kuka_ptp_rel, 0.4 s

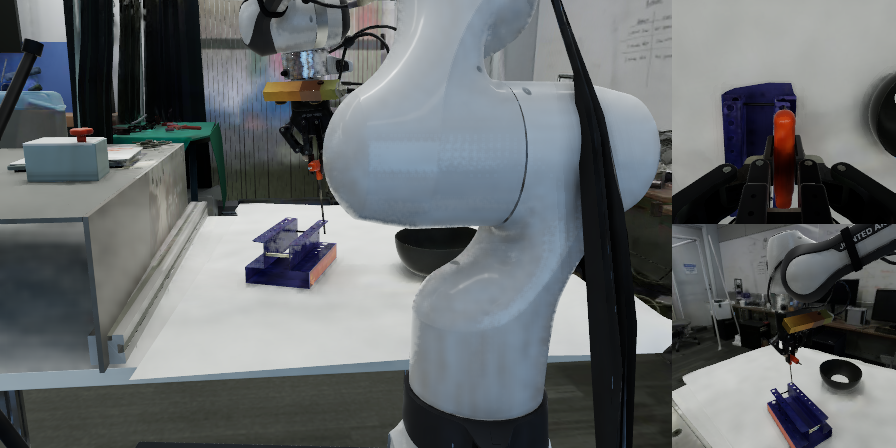R joints 13 28 5 -87 -11 116 32, 674 184 191, 6 -10 -99, -18 -98 9, 18. Camera -444 99 358, 97 4 -25, 4 -100 0

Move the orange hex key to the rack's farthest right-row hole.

PTP_REL {A1 0.04, A2 0.33, A3 -0.18, A4 -0.67, A5 -0.03, A6 1.02, A7 0.05}
GRIP(0.4)
